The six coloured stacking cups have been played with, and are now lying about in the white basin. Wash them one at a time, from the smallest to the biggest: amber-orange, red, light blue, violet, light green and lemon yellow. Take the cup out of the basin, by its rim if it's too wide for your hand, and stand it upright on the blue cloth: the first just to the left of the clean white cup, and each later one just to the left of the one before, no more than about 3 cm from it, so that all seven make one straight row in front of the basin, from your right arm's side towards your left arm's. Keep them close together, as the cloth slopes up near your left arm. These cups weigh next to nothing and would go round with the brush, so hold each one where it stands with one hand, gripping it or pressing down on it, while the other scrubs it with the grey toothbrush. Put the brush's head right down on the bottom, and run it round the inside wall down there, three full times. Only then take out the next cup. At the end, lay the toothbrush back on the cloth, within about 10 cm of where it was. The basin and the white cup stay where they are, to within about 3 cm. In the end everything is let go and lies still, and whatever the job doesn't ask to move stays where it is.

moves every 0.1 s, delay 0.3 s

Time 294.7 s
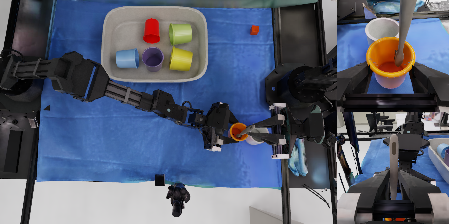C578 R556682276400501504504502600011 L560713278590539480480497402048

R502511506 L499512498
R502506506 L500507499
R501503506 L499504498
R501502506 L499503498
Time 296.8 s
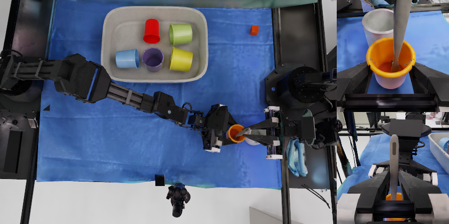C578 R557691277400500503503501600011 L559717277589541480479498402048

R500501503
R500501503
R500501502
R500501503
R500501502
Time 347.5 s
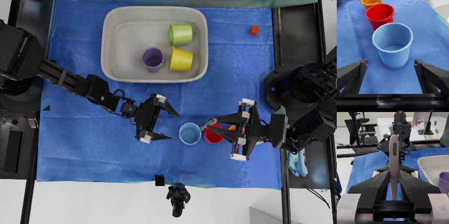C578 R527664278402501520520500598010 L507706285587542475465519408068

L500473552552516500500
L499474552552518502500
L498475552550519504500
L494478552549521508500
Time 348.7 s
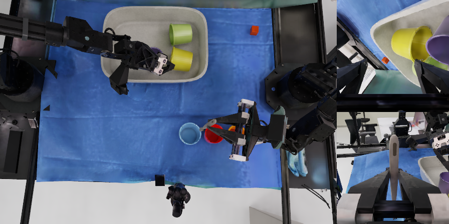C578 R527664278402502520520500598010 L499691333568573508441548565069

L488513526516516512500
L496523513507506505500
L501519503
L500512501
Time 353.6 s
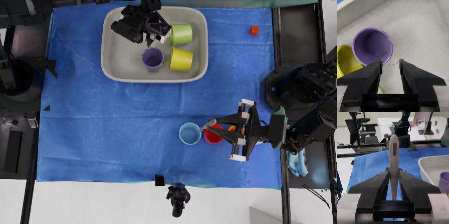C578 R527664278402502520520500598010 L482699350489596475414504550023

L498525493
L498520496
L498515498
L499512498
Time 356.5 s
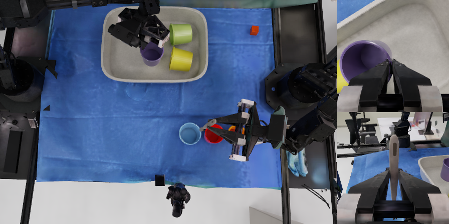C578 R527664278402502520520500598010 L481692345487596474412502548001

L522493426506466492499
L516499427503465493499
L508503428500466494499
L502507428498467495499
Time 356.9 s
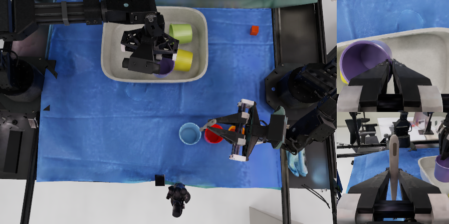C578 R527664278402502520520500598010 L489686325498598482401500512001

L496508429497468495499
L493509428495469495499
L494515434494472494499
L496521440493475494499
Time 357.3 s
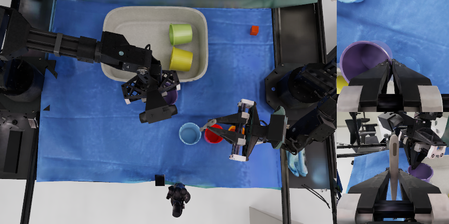C578 R527664278402502520520500598010 L491691298507599486406502467001

L504528464495485495499
L510537486498494497499
L510532501
L509521504
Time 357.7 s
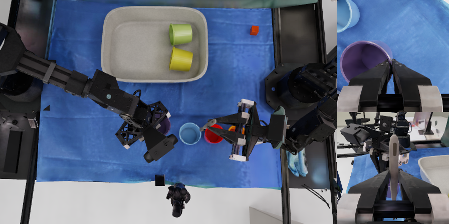C578 R527664278402502520520500598010 L487699274517597484422503438001

L507509504
L506503505
L505499505
L505498505
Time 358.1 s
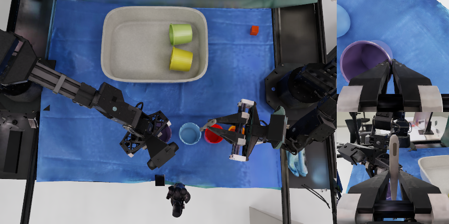C578 R527664278402502520520500598010 L489709272518597484424503436001

L505498504
L505498504
L504499504
L503499503
L502498501
hold
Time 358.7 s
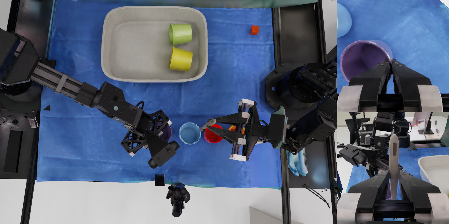C578 R527664278402502520520500598010 L490710272518597484424503435001

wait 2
L502501499
L502504499501500498499
L503507500502499498499
L503508499502499498499
L501508498
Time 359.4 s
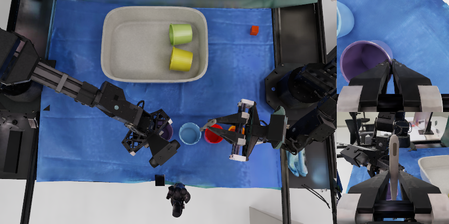C578 R527664278402502520520500598010 L490710273519597484425504435001

L500506497501500499499
L498505496
L496505497
L496503496501501501522
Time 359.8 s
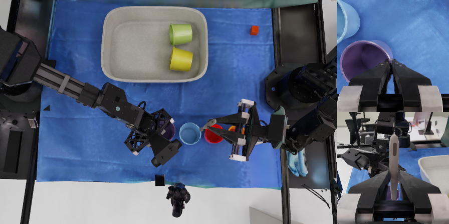C578 R527664278402502520520500598010 L492712274522596486426508433001

L496502497501501501522
L496501496500501501515
L497501497
L497497499
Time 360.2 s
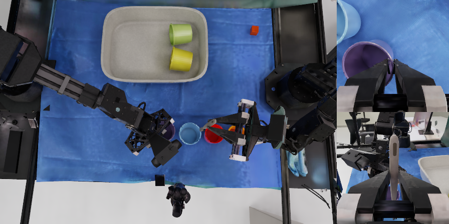C578 R527664278402502520520500598010 L492712274523596487426509433013

L497493501
L497480503499498497540
L497466504497496493540
L499466509489488479533
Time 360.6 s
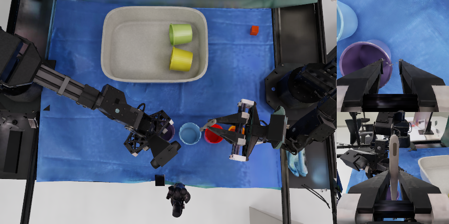C578 R527664278402502520520500598010 L491712273522597487426508434022

L501474514482481467515
R490503499 L502482518476478461506
R481506499 L500486519473478461500
R465510499 L500493520471479465500
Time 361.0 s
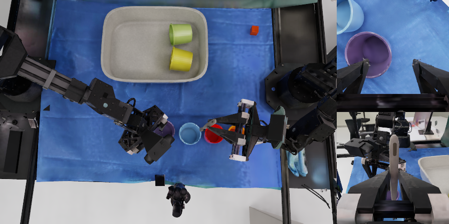C578 R527664278402502520520500598010 L490707275535592483433512426066

R455512498 L496500516471485468500
R449514498 L497504511482493478500
R448514496 L497510508491497489500
R457511496 L499508505497499496500
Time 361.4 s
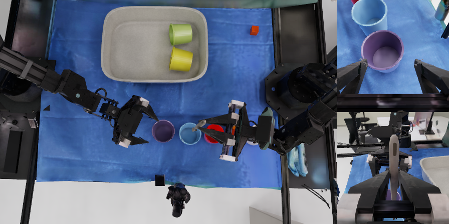C578 R519667278402502520520499598010 L489705279576559472461506408069

R465507496 L500505505
R480501497 L500504504
R491499498 L500504505
R498497498 L500503505
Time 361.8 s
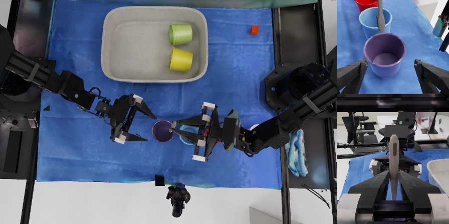C578 R502673278402502520520498598010 L489706280584544469465500406069

R499496499 L501503505
R499496499 L501502504
R499496498 L500502503
R499497499
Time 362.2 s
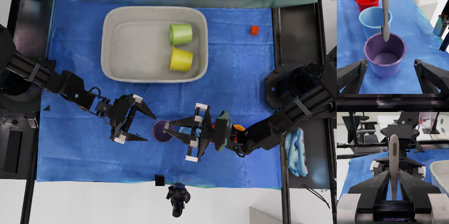C578 R499674278402502520520498598010 L489706281584544469466500406069

R500496500
hold
hold
hold
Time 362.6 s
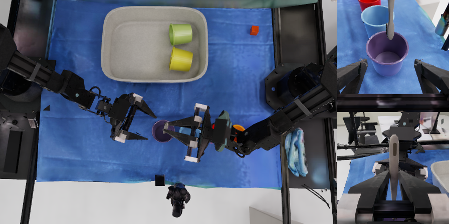C578 R499673277402502520520499598010 L488707281585544469466500406069

R500498500
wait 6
L503505501
L505511502
L512517500
L518521498
L525521494
L529520491500499499500
L526514492
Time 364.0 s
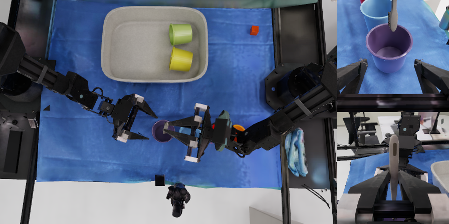C578 R499673277402502520520500598010 L490713282584545470466500406069

L521508492
L515502493
L511501494
L507497494
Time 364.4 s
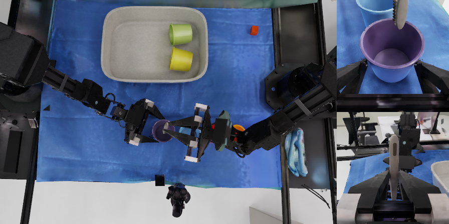C578 R499673277402502520520500598010 L497721280584546471467500406069

L505496495
L504496495
L504495496
L503496496500501499460
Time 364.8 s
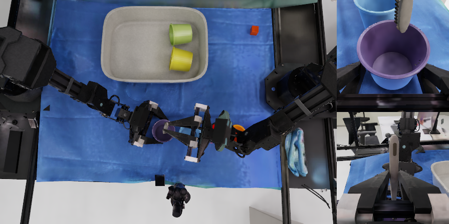C578 R499673277402502520520500598010 L500722280584546471468499405069

L503495496500501499460
L502496497500501499460
L502496497500501499460
L501497498500500499460
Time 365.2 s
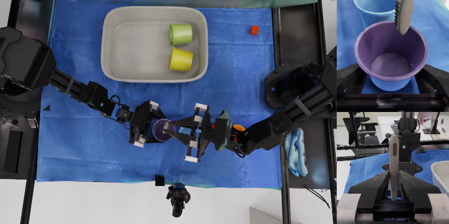C578 R499673277402502520520500598010 L500722280584545471468500405061

R503506502 L500498498
R506510504
R506523504 L501500499
R504536503
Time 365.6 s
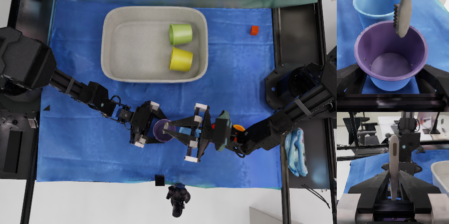C578 R499673277402502520520500598010 L501722279584545471467500406061

R502546502503500498491
R503548500503500499491
R503540500503500498491 L499502500
R504531500503499498491
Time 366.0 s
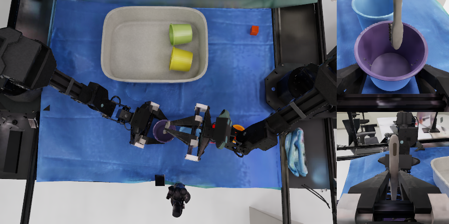C578 R499679279402500521521502598010 L501722279584545470467500406061

R503522500503499498491 L499503500
R503516501 L499502501
R503512502
R503509501
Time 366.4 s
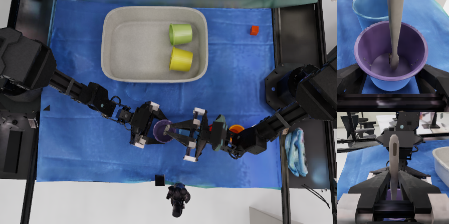C578 R499689278402500521521501598010 L501721279585544471467500406061

R503508501
R503508501
R504507501
R504507501
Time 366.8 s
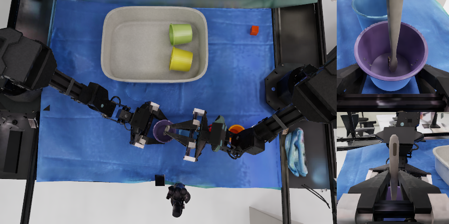C578 R499691278402500521521501598010 L501722279585544471467500406061

R503507501
R502506500
R502505501
R502505502
R501504501
R501503500
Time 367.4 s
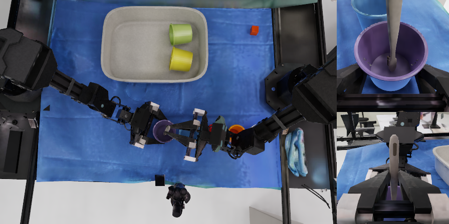C578 R500692278402499520520500598010 L501722279584545471467500406061

R501502500
R500503501
R500503501
R501503500
L501498500
R500502501
R500502501
R500502501
R500503501 L501498499
R500503501
R497494498498500499491 L501500500
R494485496496500500491 L500501500
R490489491494500501491
R486493486492500503491
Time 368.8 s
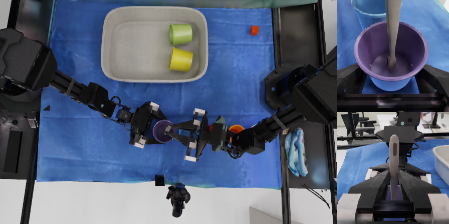C578 R500692279402500520520500598010 L501722279584545471467500406061

R477492496497500504491
R470490508502500505491
R480489520507500503491
R493487529509501501491
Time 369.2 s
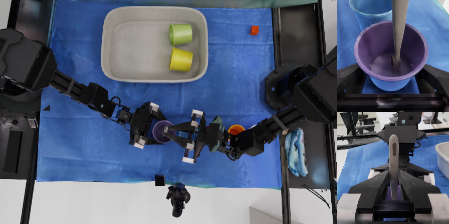C578 R498692277402502521521503598010 L501722278584545470467500406061

R514488523508501500491
R529487514506501499491
R532488498500501500491
R530489483494501501491
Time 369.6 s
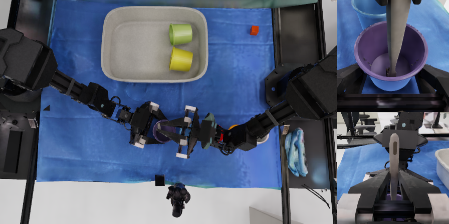C578 R494692281402502519519496598010 L501722279585545471467500405061

R512490476490501504491 L500501498
R497492474488500505491
R476493483489500506491
R462493489492500507491
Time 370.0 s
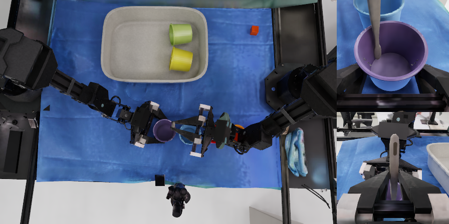C578 R505692281402505520520495598010 L501722279585544471468500405061

R460491504499500506491
R462489518504501505491
R480487525507501503491
R496487528510501501491
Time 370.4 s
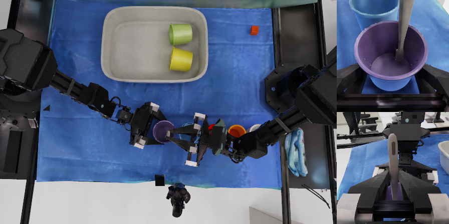C578 R499692275402503520520504598010 L501722278584545470467500406061

R517487520508501500491
R531486511504501499491
R532487494498501501491
R528488481493501502491
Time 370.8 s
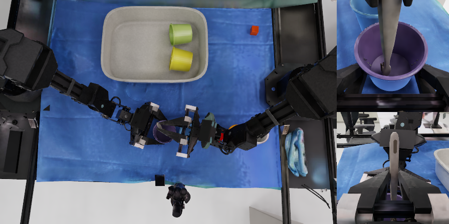C578 R495692282402502519519495598010 L501722278584544470467500406061

R509490476490501504491 L498501497
R493491476488500506491 L498501496
R473492484490500507491 L499500498
R460491491493500507491
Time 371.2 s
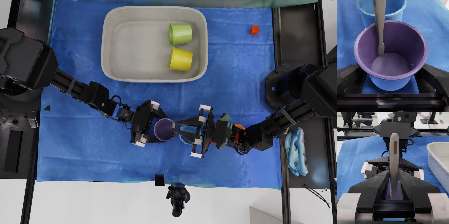C578 R505692280402505521520495598010 L502722280585544471468500405061

R460490507499500506491
R464488521504501505491
R484488526508501503491
R501487527510501501491
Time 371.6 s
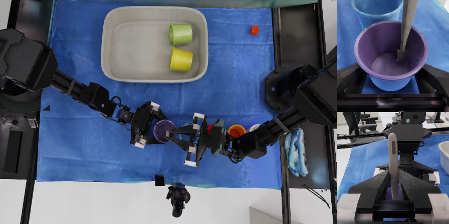C578 R498692275402503519520503598010 L501722279585544471467500406061

R520487516507501500491
R532487508503501499492
R531487491497501501492
R526488478492500502491
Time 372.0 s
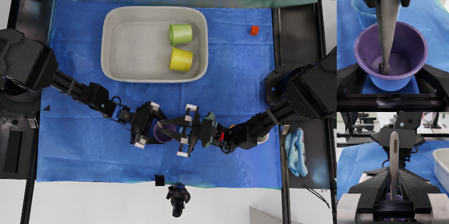C578 R495692282402502520519494598010 L501722279585544471467500406061

R505490476489500504491
R488490477488501506491
R470490485491500507491
R459491494494500507491
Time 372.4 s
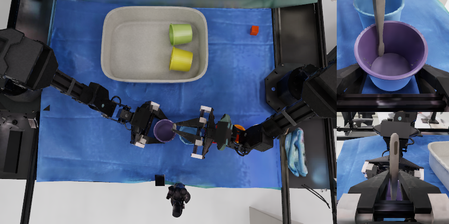C578 R505692280402506520520496598010 L501722279585544471468500405061

R461489511501500506491
R467487523505501505491
R488487526508501503491
R504486526509501501492
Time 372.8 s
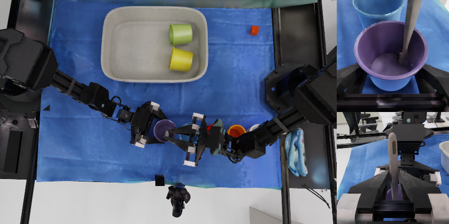C578 R497692275402503519519503598010 L501722279585544471468500405061

R523486514506501500492
R533486504502501500492
R527486489496501502492
R518486477492500503492
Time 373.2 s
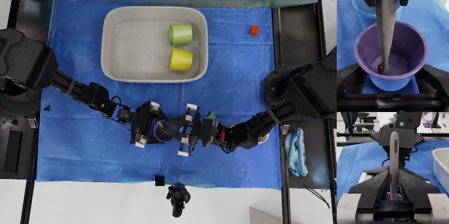C578 R496692283402503520519494598010 L501722279585544471468500405061

R507487485493501504492
R501487492495500504492
R498487495496500504492
R497486494497499504492
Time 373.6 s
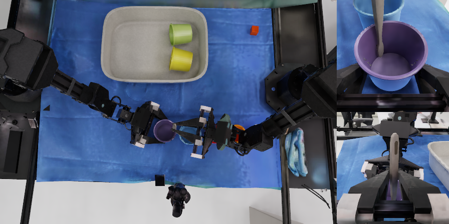C578 R505692280402506521520495598010 L501722279585544471468500405061

R497487495497499504492
R497486494497499504492
R497487495497500504492
R497490497498500503492
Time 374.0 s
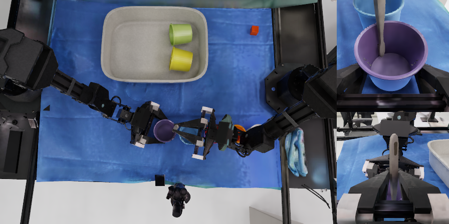C578 R505692280402506521521496598010 L501722279585544471468500405061

R498494500
R498496501
R499498502
R499498501
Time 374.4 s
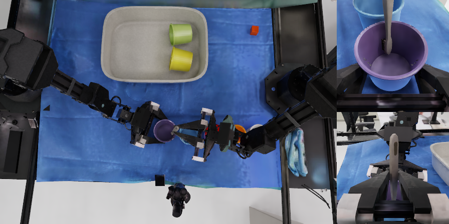C578 R505690278402504520520499598010 L501722279585544471468500405061

hold
hold
hold
R487500499500500501492
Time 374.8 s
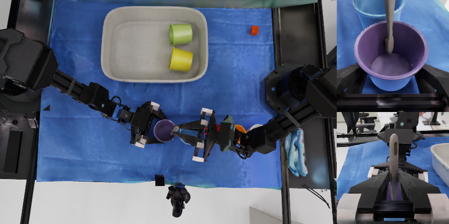C578 R505689278402503520520500598009 L501722279585544471468500405061

R474501498501500502492
R476499504
R485496511
R493484508
R497471504
R499458501 L500499501500500500514
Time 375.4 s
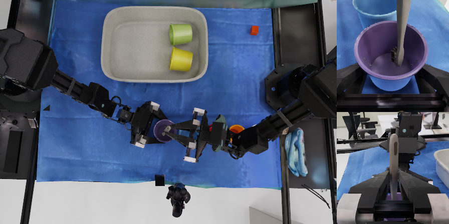C578 R498687278402501520520501598009 L501722279585544471468500405061

R500454501 L500500500500501500509
R506457500 L500499501500500500507
R511463500 L503498503
R517479497 L500497504
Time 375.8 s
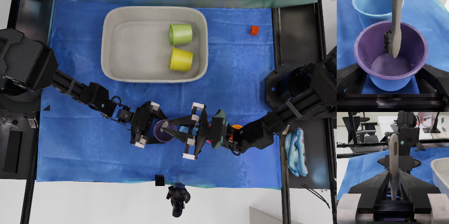C578 R497676279402501519519499598009 L501723279584545470467500406065

R521491494 L496496505
R516501494 L486492508
R508506496 L478486511
R503507499 L470469515498499498500
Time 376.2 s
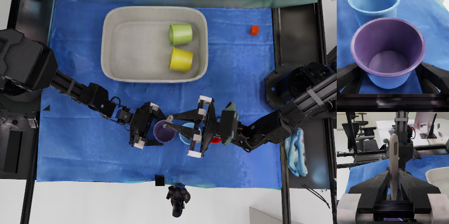C578 R501663280402500521521501598009 L500723279584546470466500406068

R503506499 L467453519497498498500
R502506499 L479438525489491500500
R502507499 L493434534481483502500
R502506499 L509440543472475506500
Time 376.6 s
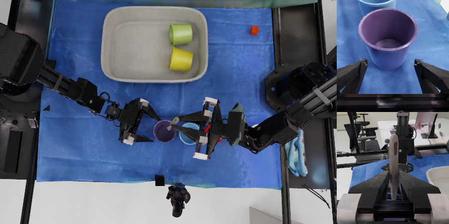C578 R503663279402500520520502598009 L491718281584546470466499406068

R501503498 L517449548467470510500
R501503498 L532464549464467514500
R500503499 L542475549463466516500
R500502500 L544482550463465516500
